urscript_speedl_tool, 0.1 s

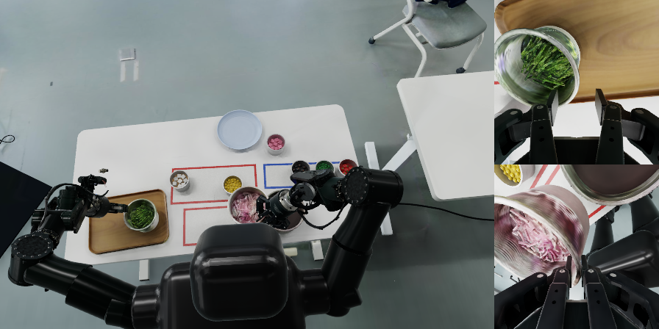R 28 1092 280, -48 87 -13, 70 28 -66, 13. L -482 1183 347, 19 96 20, -98 18 10, 45. Camera 1313, -2 91 40, 100 2 0

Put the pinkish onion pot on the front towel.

speedl(in_tool([-0.022, -0.049, 0.126, -0.02, 0.01, 0.01]), a=5) # right
rq_move(255) # right
speedl(in_tool([0.000, 0.000, 0.000, 0.00, 0.00, 0.00]), a=5) # left
rq_move(121) # left
